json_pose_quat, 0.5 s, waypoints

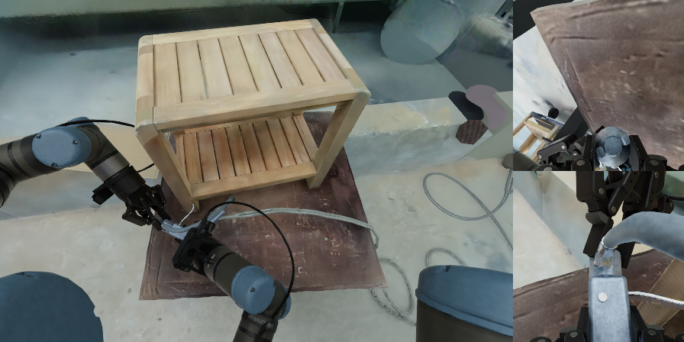R 471 223 104, 55 63 -54, 82 -51 24, 35. L 501 278 128, -53 -50 -68, 84 -26 -47, 32. Camera 278 43 753, 51 -5 -86, -7 -100 2
{"right": {"position": [0.471, 0.223, 0.104], "rotation": [0.132, -0.737, -0.477, -0.460], "gripper": 0.035}, "left": {"position": [0.501, 0.278, 0.128], "rotation": [0.011, 0.686, 0.609, -0.398], "gripper": 0.032}}

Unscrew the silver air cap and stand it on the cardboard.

{"right": {"gripper": 0.000}, "left": {"position": [0.505, 0.281, 0.128], "rotation": [-0.127, 0.570, 0.672, -0.455], "gripper": 0.000}}
